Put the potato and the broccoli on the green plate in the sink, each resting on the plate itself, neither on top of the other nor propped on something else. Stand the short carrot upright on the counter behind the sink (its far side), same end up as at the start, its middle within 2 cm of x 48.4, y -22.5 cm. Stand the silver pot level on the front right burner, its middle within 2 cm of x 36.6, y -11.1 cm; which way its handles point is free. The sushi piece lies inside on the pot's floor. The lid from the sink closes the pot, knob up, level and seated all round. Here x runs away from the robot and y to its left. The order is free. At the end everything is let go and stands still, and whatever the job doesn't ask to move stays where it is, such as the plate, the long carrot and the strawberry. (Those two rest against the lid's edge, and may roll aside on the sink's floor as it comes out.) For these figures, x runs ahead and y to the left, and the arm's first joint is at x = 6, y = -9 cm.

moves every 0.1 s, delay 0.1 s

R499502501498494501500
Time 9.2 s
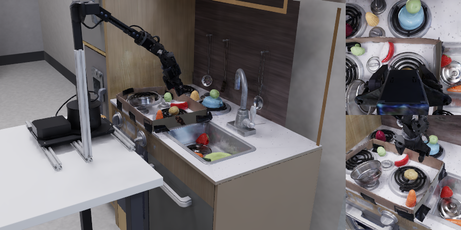C522 R498617579529591529446490584053

R500504502497491502500
R498507503494482502500
R497510503491475502500
R497512503489472502500
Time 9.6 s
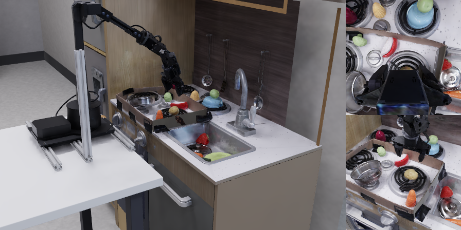C522 R496619580521594527427496569053

R497512504489471502500
R496511504489471503500
R496512503488471503500
R497511504489472502500
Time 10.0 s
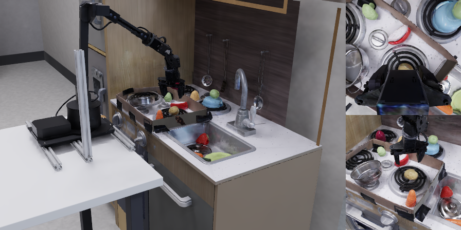C522 R495622580509598516405504530053

R497511504490474503500
R496510504492477503500
R497509504493480502500
R497507503494484502500
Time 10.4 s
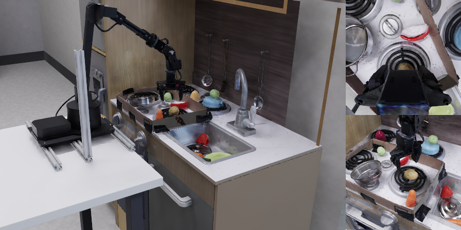C522 R493626580502600504400503491053

R498507503495487502500
R498506503496492501500
R499504503498495501500
R500503502
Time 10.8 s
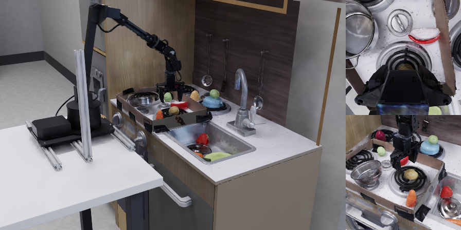C522 R493627581501600499402501479053

R501502502
R500502501
R500502501
R500502501
hold
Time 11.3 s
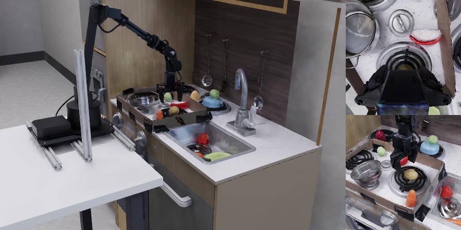C522 R493627581500600499402500479053

hold
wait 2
R504505489500499500500
R509509477
R508516481
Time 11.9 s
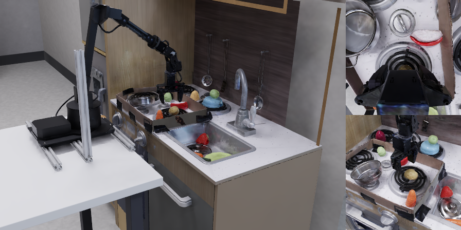C522 R495628579501600499403501475053

R504522487501502500500
R500520494
R498515496
R499507498
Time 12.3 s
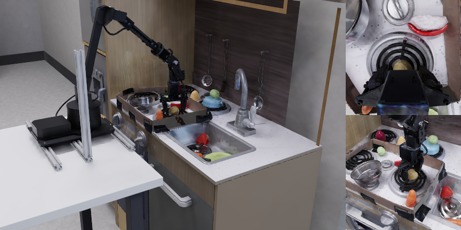C522 R496635576502600499403501475053

R498504498
R499502498
R499502498
R499501498
R499501499
R499502498
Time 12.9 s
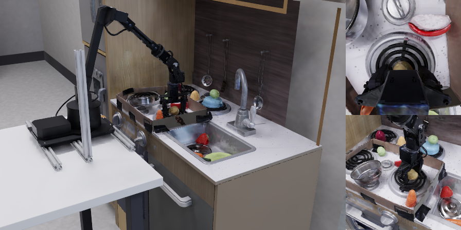C522 R496636576501600499403501476053

hold
hold
hold
hold
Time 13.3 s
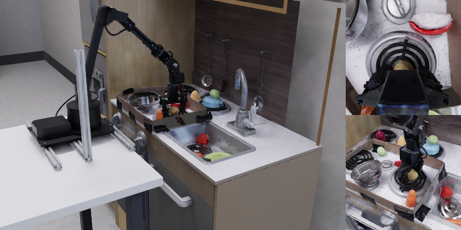C522 R496636576501600499403501476053

R500500500500500500460
R500500500500500500460
R500500500500500501460
R500500500500500501468
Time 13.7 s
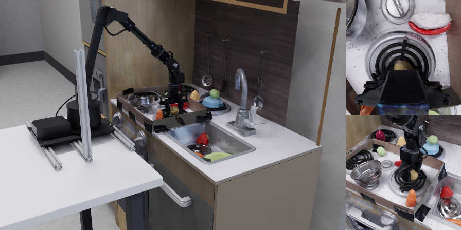C522 R496636576501600500403501476032

R500500500500500500469
R500499500500500500469
R501486500
R504471501501500499490
R509468494500503498490
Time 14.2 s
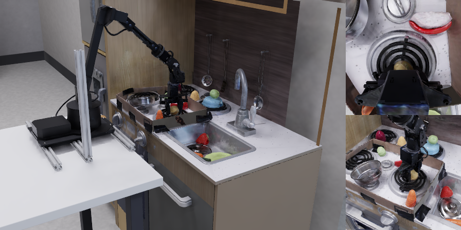C522 R495633575498600499403497477031

R515472487500506496490
R521485473500519498490
R527494463499529499490
R533498453499535499490
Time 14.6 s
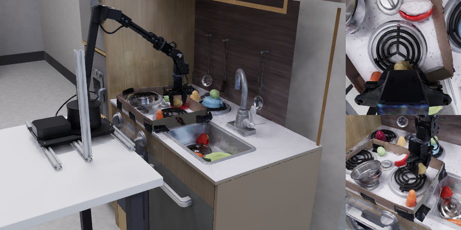C522 R503626565500600500400500503031

R535500449499536500490
R536499446499537500490
R537499445499537499490
R534500449500536499490
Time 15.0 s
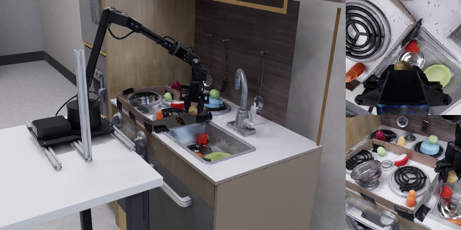C522 R515626548500600500411500547031

R532502452500536499490
R526509462500529499490
R520516470499521499490
R512531481499511500490
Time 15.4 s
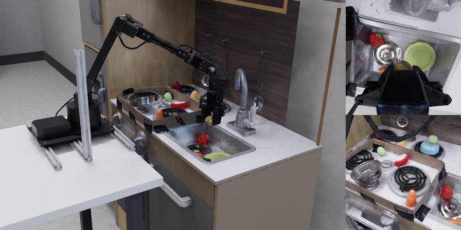C522 R525629533500600500438500578031

R509543488499503500490
R505543494
R504535496499500499490
R504525497
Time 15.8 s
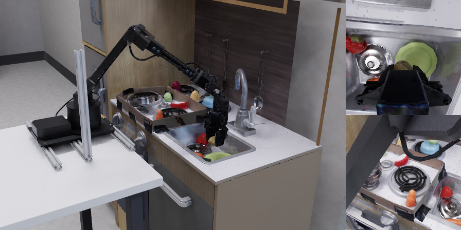C522 R527645530499600500441500581031

R503519497
R502514498
R501511499
R503504499
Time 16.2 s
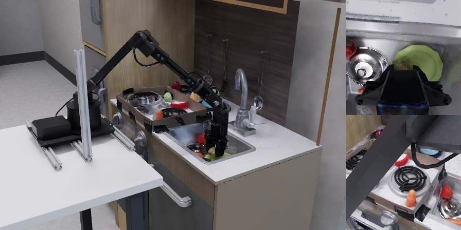C522 R527652530500600500441500581031

R503501499
R502499499
R503498498
R503498499
R503498499
R502499499
R502499500
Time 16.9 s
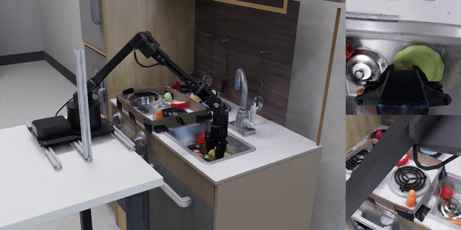C522 R527652530500600500441500581031

R502499500
hold
hold
hold
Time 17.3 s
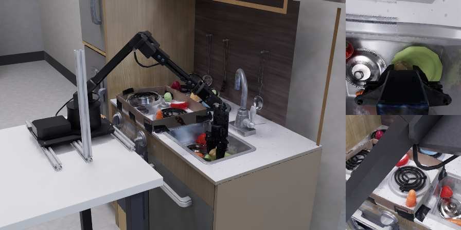C522 R528652529500600499441501581032

hold
R500500500499500500515
R500500500500500500515
R500500500500500500514
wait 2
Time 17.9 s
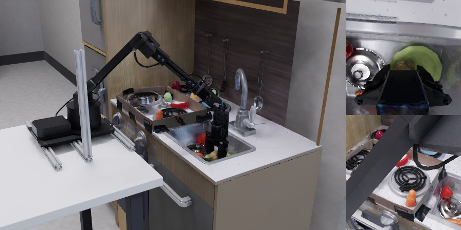C522 R528652529500600499441501581046

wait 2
R498488501
R496476501500500501500
R494458505
R492449509500499501500
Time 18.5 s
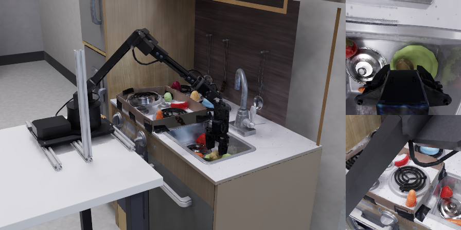C522 R527641530500600499441501580046

R482447514500496501500
R473449519499495500500
R471465520499482500500
R475478519499470499500
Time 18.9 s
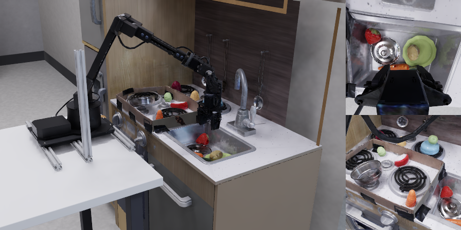C522 R520625535502600499433502575046

R471488521500467500500
R466492523501468501500
R461494528501467500500
R457497529500466500500
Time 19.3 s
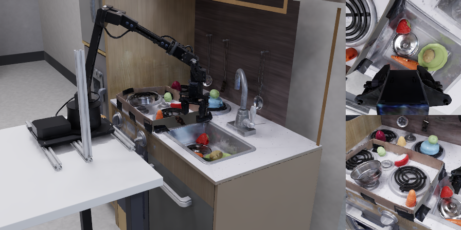C522 R507622542501600498407502536046

R457498530500467500500
R458499529500469500500
R463499526501473500500
R467499523501476501500
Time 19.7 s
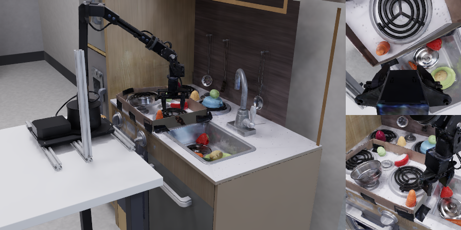C522 R492622552501600499400501493046

R475502516500482501500
R481504512500485502500
R488505507500492501500
R492506505
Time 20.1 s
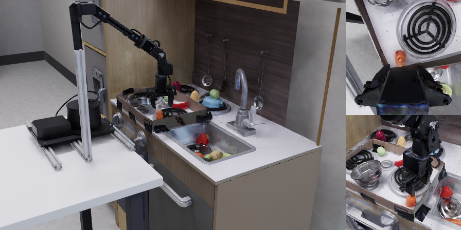C522 R485623557501600499404501474046

R495504503
R496503502
R496502501
R496502501
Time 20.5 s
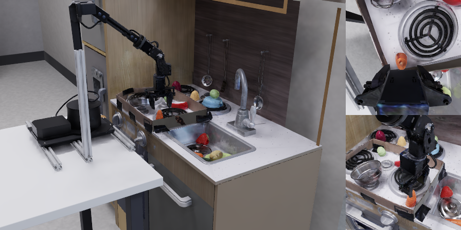C522 R485624557501600499404501472046

R497502501
R497501501
R497501500
R498501501
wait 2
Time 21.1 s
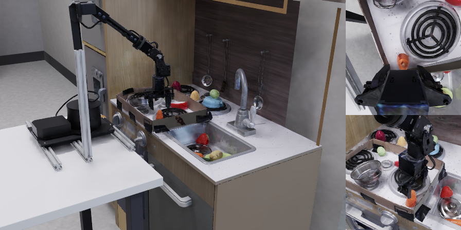C522 R484624558500600499404500472046

hold
R499508500500500500488
R499517500500499501488
R498519499500500501492
R497518499
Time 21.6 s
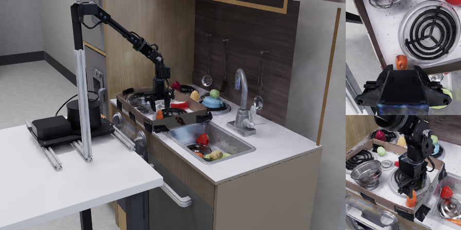C522 R484629558502600500404502473034

R498513500
R498510499
R499505500
R499502499
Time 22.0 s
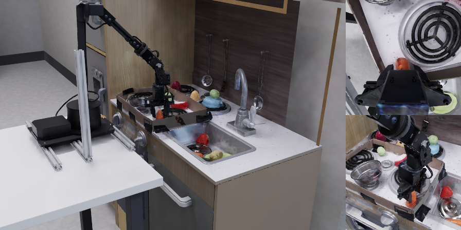C522 R484631558501600499404501474034

hold
hold
hold
hold
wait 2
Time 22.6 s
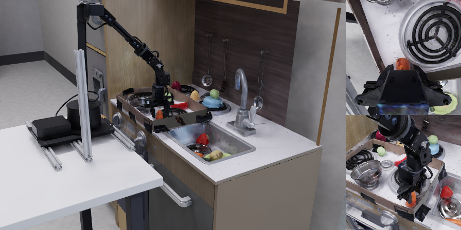C522 R484632558501600499404501473034

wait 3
R500501500500500500466
R500501500500500500466
R500500501500500500480
R500500500500500500483
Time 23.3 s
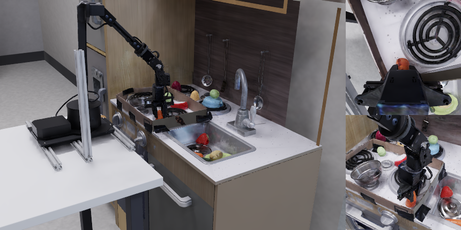C522 R484632558501600499404501473018

R500500500500500500483
R500500500500500500483
R502487499
R504473497499500499490
R505462498
R507456500500501496490
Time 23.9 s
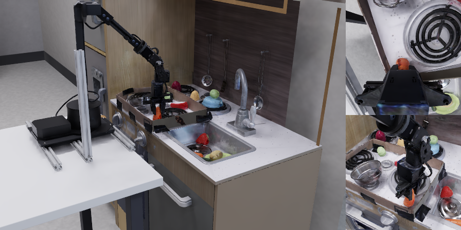C522 R483623558498600499404498472018

R515466501500502497490
R524477502500504498490
R540488504499508499490
R552496507499511500490
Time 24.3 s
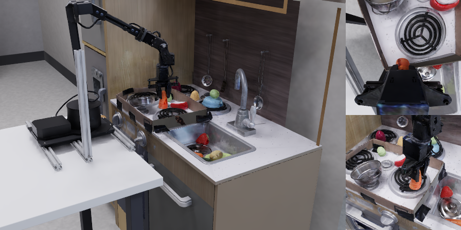C522 R492614560501600500403501476018

R559501508499512500490
R561502508499512500490
R560502508499512500490
R557502507498512500490
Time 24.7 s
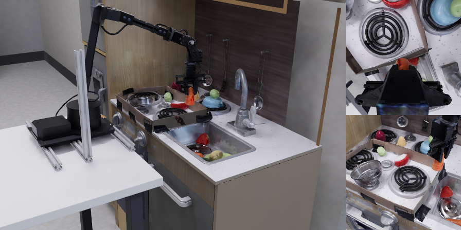C522 R515614564501600501400501492018

R549503507498510501490
R543504507499509501490
R532514503499506499490
R523524500499504498490
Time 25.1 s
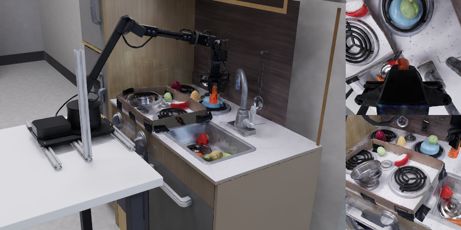C522 R532617568500600500400500503018

R510530498499503500490
R503532496
R500525496
R499520495
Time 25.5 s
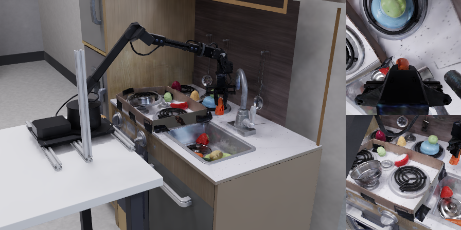C522 R534628568501600500400501505018

R501514496
R501510496
R501505496
R501501497
